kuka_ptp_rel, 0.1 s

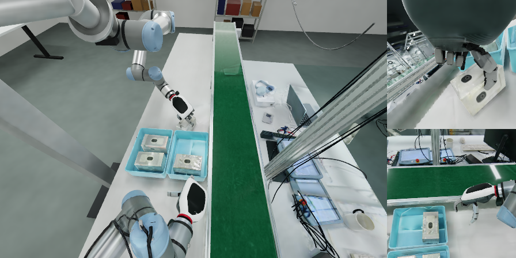R joints 52 -58 109 -212 -126 -89, 431 -81 43, -60 29 -75, 69 65 -30, 91, tips 38 56 200, 45 164 207, 32 113 125, 3 132 142, -23 143 119. L joints 3 -55 -143 0 44 145, 324 431 -83, 17 -6 -98, 95 -26 18, 90, tips -29 63 201, -36 168 209, -19 114 125, -3 124 104, 16 127 84. Camera 516 -231 739, -13 58 -81, 98 22 0

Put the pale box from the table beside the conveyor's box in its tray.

R: GRIP(96.0)
L: PTP_REL {A1 -1.59, A2 -1.66, A3 0.56, A4 2.35, A5 2.39, A6 -1.25}
L: GRIP(95.0)
